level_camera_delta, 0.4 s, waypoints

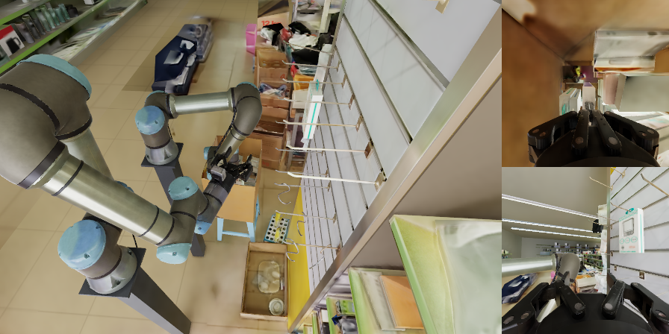R -36 655 653, 42 -11 90, 90 -1 -43, 80. L -105 1270 1007, 0 100 1, 16 -1 99, 3. Camera 2009, 0 75 66, 100 0 0

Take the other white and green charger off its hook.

R635446496504495498501 L500500500500500500497
